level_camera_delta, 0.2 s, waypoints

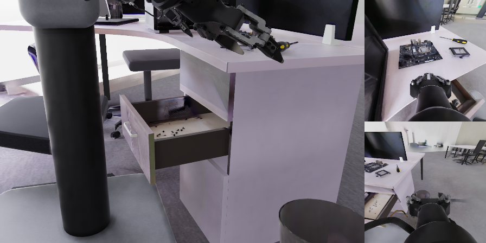R 123 91 510, 72 57 40, 50 -2 -87, 88. L 31 136 1162, 69 72 -6, -8 -1 -100, 10. Camera 150, 0 37 93, 100 -1 0

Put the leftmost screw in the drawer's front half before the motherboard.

L492492497500499503511
